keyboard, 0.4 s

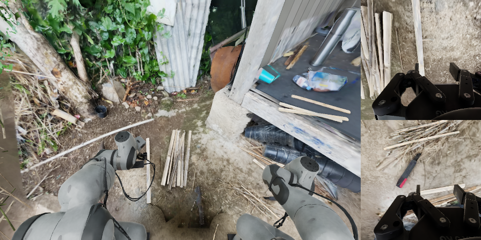R 553 936 370, 10 98 18, -53 -10 84, 69. L -279 945 512, 0 99 16, -100 1 -9, 65. Camera 1141, -1 74 68, 100 1 0

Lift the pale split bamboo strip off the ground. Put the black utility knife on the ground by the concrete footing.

R> d61 f79 s25 k6 e23 j6 x10 L> d17 f79 w28 k8 q3 x13
